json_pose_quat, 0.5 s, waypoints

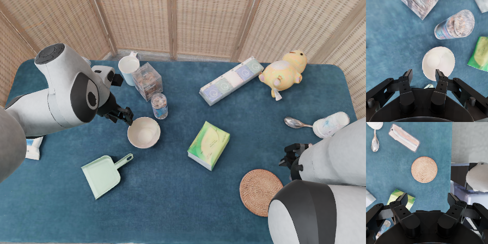R 326 -247 296, -2 -1 -100, -100 -1 2, 85. L 522 208 123, -5 -24 -97, -19 -95 25, 51. Camera 246 -8 838, 37 1 -93, 7 -100 1
{"right": {"position": [0.326, -0.247, 0.296], "rotation": [0.012, 0.711, -0.703, -0.004], "gripper": 0.085}, "left": {"position": [0.522, 0.208, 0.123], "rotation": [0.123, 0.987, -0.099, -0.012], "gripper": 0.051}}

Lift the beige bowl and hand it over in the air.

{"right": {"position": [0.327, -0.245, 0.296], "rotation": [0.012, 0.716, -0.698, -0.004]}, "left": {"position": [0.524, 0.206, 0.118], "rotation": [0.125, 0.987, -0.098, -0.012], "gripper": 0.050}}
